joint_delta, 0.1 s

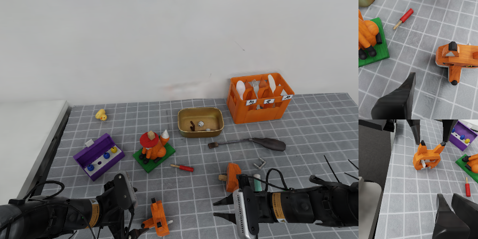R joints 39 90 -17 -57 -38 1, 164 -37 107, 15 77 -62, 97 1 25, 14. L joints -4 81 -10 91 -30 -39, 180 168 71, 27 -52 -81, -92 -39 -5, 98. Camera 11 42 616, 66 2 -75, -1 -100 -3

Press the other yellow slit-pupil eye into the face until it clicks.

R500500500500500500501 L544488496486554548501
